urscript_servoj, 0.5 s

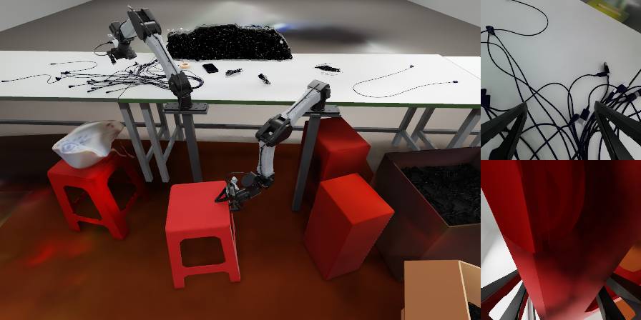R joints 134 201 112 63 27 102, -319 123 -317, -23 89 -39, 12 -38 -92, 79. L joints 49 133 106 -18 0 0, 408 773 85, 47 53 -70, 75 -66 0, 98. Camera -1057 -5 598, 76 4 -65, 5 -100 -1
servoj([2.3445, 3.5004, 1.9537, 1.0919, 0.4728, 1.7736]) # right
rq_move(50) # right
servoj([0.8512, 2.3128, 1.8419, -0.3063, 0.0048, -0.0007]) # left
rq_move(0) # left

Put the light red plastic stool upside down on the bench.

servoj([2.3312, 3.1311, 1.5559, 1.0476, 0.4372, 1.8089]) # right
rq_move(158) # right
